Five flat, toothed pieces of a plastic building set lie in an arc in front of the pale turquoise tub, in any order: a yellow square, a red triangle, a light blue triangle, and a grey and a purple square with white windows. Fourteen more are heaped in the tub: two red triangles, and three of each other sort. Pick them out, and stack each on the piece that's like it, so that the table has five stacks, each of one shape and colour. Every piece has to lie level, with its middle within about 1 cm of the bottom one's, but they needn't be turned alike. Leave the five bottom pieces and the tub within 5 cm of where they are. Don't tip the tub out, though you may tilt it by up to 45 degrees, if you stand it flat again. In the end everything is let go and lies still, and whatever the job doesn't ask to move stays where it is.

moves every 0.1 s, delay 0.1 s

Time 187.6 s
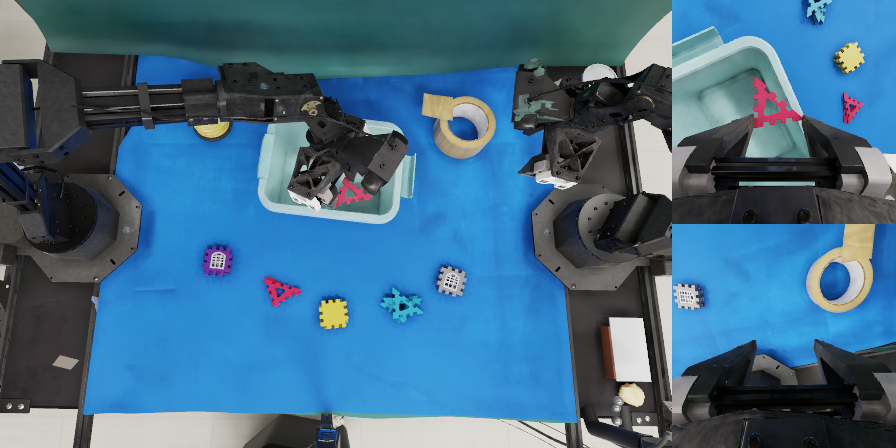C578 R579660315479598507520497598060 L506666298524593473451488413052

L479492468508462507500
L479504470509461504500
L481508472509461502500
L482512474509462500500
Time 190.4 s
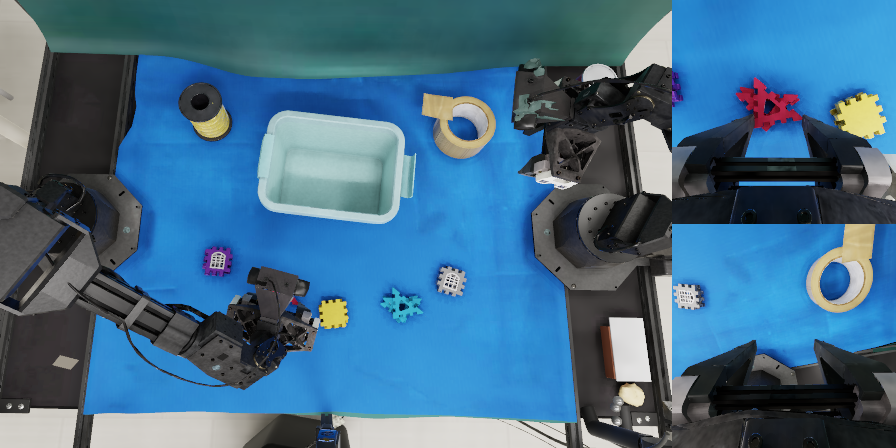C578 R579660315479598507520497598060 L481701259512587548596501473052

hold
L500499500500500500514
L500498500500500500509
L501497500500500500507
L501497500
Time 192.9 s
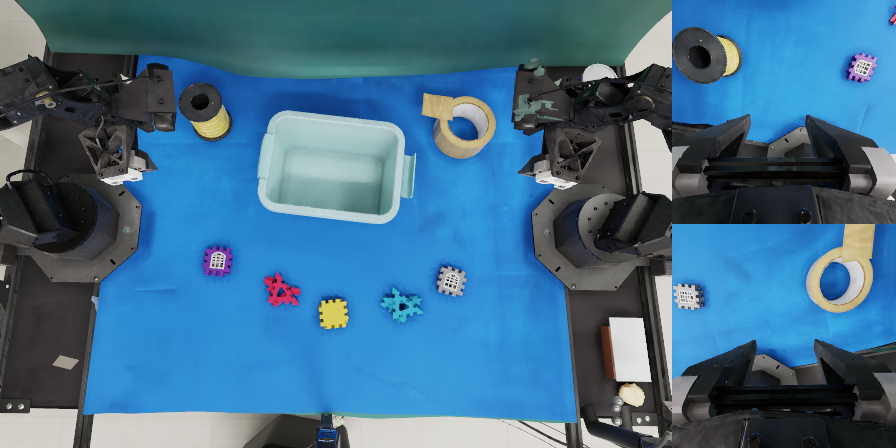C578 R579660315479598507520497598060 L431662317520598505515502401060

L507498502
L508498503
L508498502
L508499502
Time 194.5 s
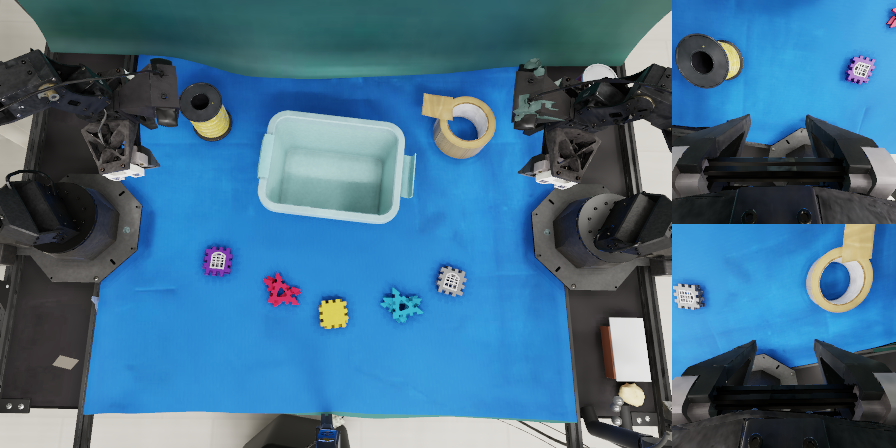C578 R579660315479598507520497598060 L432661317520598504514501401060

hold
hold
hold
hold
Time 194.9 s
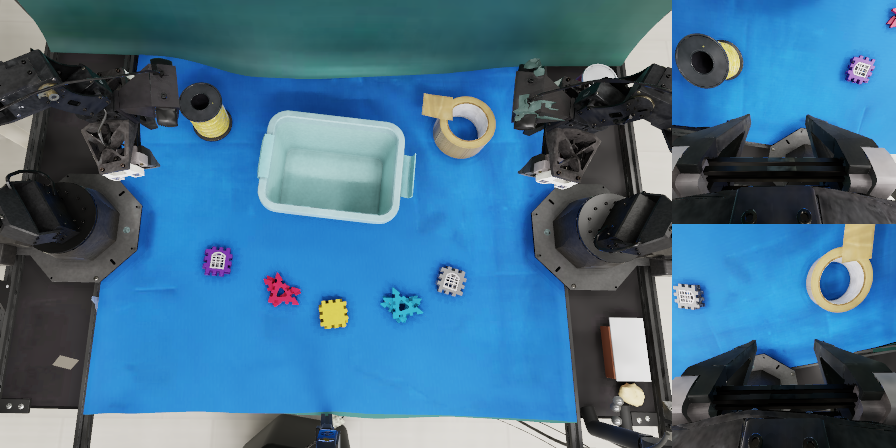C578 R579660315479598507520497598060 L432661317520598504514501401060

done
